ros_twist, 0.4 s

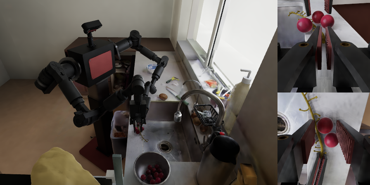R 510 -221 37, -1 0 -100, -79 -61 1, 31. L 473 -157 16, 36 -89 -28, -93 -37 0, 5. Camera 929 -826 824, -46 68 -57, 83 56 0

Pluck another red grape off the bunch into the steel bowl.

right_twist: {linear: {x: 0.004, y: 0.002, z: -0.037}, angular: {x: 0.00, y: -0.01, z: 0.05}}
right_gripper: {position: 0.026}
left_twist: {linear: {x: 0.000, y: 0.000, z: 0.000}, angular: {x: 0.00, y: 0.00, z: 0.00}}
left_gripper: {position: 0.000}
